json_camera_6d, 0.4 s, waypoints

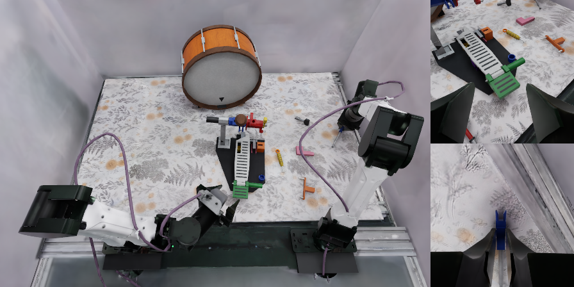R 532 -71 1000, 29 8 95, 82 49 -30, 11. L 38 154 726, 64 -62 45, 76 55 -34, 66. Camera 853, -2 -51 -86
{"right": {"position": [0.532, -0.071, 1.000], "rotation": [0.488, -0.870, -0.073, 0.822, 0.486, -0.296], "gripper": 0.011}, "left": {"position": [0.038, 0.154, 0.726], "rotation": [0.034, -0.560, -0.828, 0.765, 0.548, -0.339], "gripper": 0.066}}

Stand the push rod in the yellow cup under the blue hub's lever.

{"right": {"position": [0.532, -0.086, 0.976], "rotation": [0.486, -0.871, -0.073, 0.824, 0.485, -0.294], "gripper": 0.000}, "left": {"position": [0.038, 0.153, 0.725], "rotation": [0.034, -0.562, -0.827, 0.768, 0.544, -0.338], "gripper": 0.066}}
